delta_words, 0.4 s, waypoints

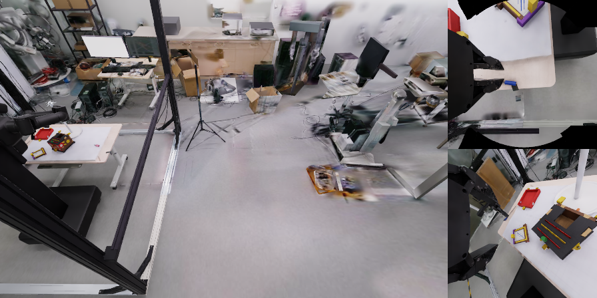R -1847 1459 1490, -56 82 13, 34 37 -87, 108. L -2171 1692 1552, 2 99 -11, -100 3 5, 27. Camera 1713, 0 74 67, 100 0 0

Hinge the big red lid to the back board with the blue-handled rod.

R tipaway 0 open 1 L left 23 down 5 away 14 tipaway 4 cw 5 tipleft 1 close 1
